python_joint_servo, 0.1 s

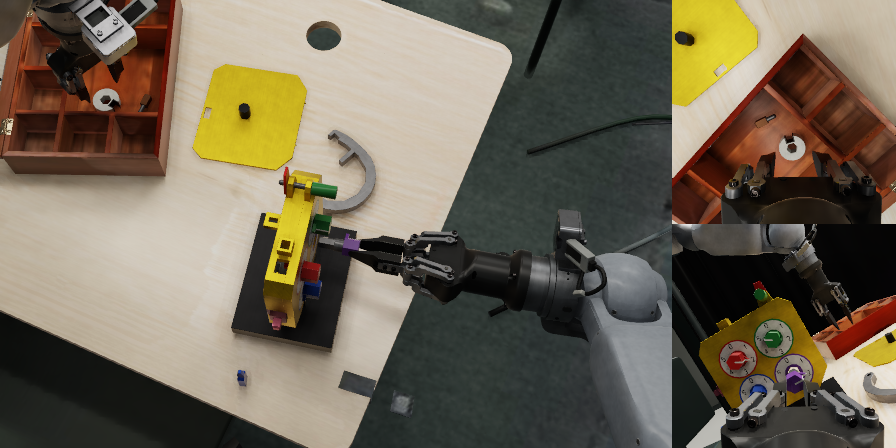R joints -19 79 -32 40 53 -3 -80, 449 153 82, -21 98 0, 85 18 -50, 19. L joints -37 -36 107 -59 -6 -19 52, 532 543 51, 4 12 -99, -92 39 1, 43. Camera 108 33 1015, 35 15 -92, 40 -92 0
right.servo_j([-0.336, 1.384, -0.556, 0.697, 0.933, -0.049, -1.397])
right.gripper.move(0.019)
left.servo_j([-0.647, -0.630, 1.867, -1.022, -0.113, -0.327, 0.908])
left.gripper.move(0.043)

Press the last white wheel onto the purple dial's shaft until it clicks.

right.servo_j([-0.335, 1.381, -0.558, 0.697, 0.931, -0.048, -1.397])
right.gripper.move(0.000)
left.gripper.move(0.044)
